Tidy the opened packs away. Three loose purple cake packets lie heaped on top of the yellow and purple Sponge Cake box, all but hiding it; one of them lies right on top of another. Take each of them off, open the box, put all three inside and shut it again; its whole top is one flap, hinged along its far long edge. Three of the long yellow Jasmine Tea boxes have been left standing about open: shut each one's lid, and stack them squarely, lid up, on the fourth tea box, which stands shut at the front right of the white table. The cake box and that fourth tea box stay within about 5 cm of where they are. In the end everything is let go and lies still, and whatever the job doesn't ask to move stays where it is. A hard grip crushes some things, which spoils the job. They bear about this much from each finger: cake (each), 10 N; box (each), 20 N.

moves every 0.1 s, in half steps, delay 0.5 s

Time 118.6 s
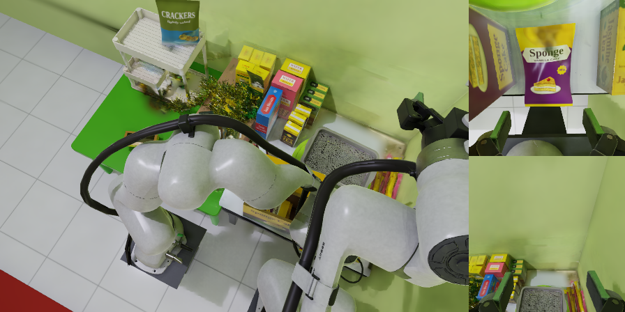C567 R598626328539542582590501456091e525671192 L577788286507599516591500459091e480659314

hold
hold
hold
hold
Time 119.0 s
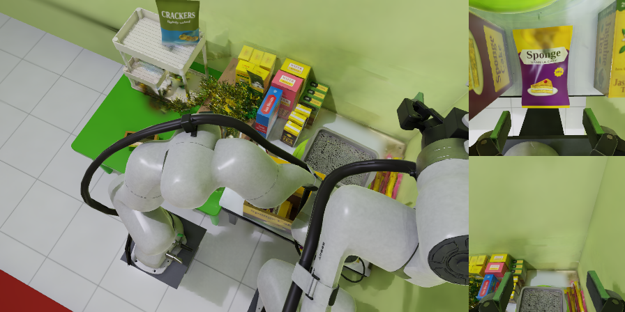C567 R598626328539542582590501456091e525671192 L578789286507599515591500459091e481660314

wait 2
L498520501
L498540501
L499562498
L500578496
L500584494
L502584493
L505574492
L510564492
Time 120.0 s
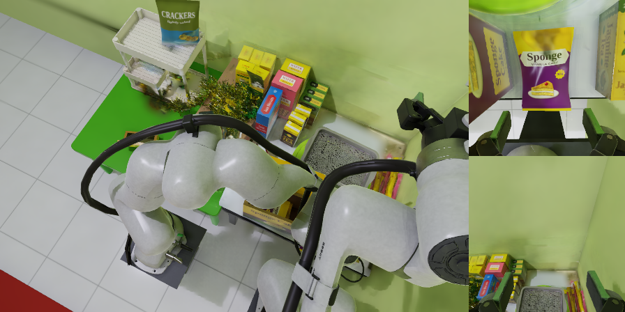C567 R598626328539542582590501456091e525671192 L578792287507598517591501459091e483661314

L512548491
L510536492
L510522492
L509510495
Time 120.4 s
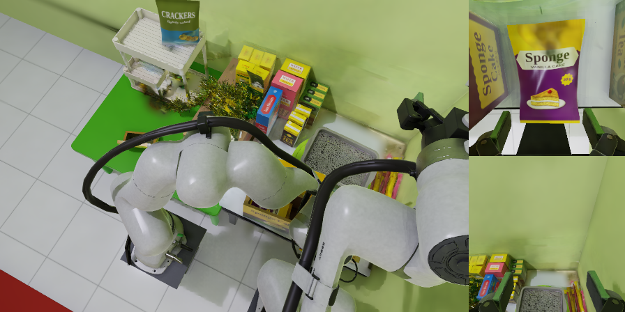C567 R598626328539542582590501456091e525671192 L577804287506598517591501459091e488666316

L509504495497500499474
L507502495497500499474
L505502496497500499478
L504504494497500499489
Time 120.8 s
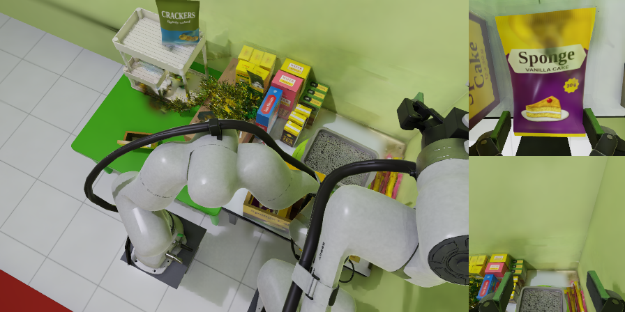C567 R598626328539542582590501456091e525671192 L577810286506598517591501459091e492669317

L502504495
L500504496
L501504497
hold
